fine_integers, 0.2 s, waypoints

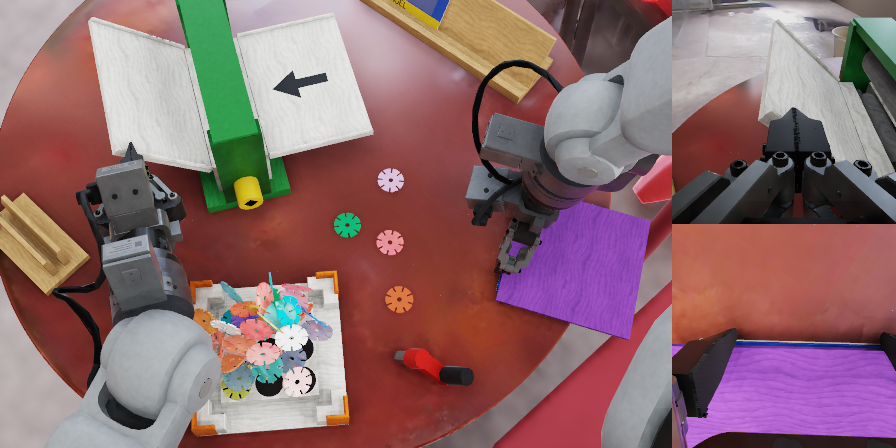R 264 -436 5, 9 5 -99, 53 -85 0, 91. L 582 -122 170, 86 -41 -29, -43 -90 1, 0. Camera 93 -8 971, 31 -26 -91, -65 -76 0
26374,-43647,507,-29926,-8493,-1501,9082,58233,-12221,16962,22688,-5052,16855,0

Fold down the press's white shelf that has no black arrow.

26907,-43002,2598,-29881,-8527,-1475,9045,59207,-10171,14193,22765,-5042,16874,0
